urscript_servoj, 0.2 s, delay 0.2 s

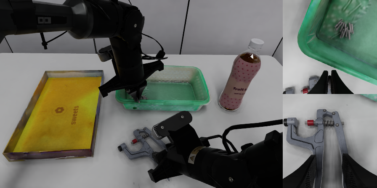R joints 54 105 -29 36 -25 -18, 250 -53 35, 56 38 -73, 55 -83 -1, 34. L joints -39 123 -101 3 60 -67, 384 15 94, 16 -11 -98, 46 -87 17, 3. Camera 15 2 445, 73 0 -68, 1 -100 1
servoj([0.9428, 1.8248, -0.5049, 0.6201, -0.4326, -0.3154]) # right
rq_move(167) # right
servoj([-0.6759, 2.1497, -1.7703, 0.0490, 1.0536, -1.1724]) # left
rq_move(248) # left

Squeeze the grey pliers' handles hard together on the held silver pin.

servoj([0.9643, 1.8169, -0.4895, 0.6765, -0.4687, -0.3256]) # right
rq_move(248) # right
servoj([-0.6121, 2.3014, -1.9993, 0.0386, 1.0296, -1.1008]) # left
rq_move(255) # left
